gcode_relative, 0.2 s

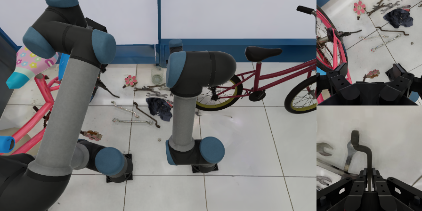R 492 -169 28, -34 -8 -94, 23 -97 0, 8. L 333 233 470, 1 0 -100, -64 -76 -1, 85. Camera -178 18 1054, 46 -3 -89, -10 -99 -2

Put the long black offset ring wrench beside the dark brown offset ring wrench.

T1 G91 G1 X-0.5 Y0.8 Z1.8 A0.0 B0.0 C0.0 S0.3
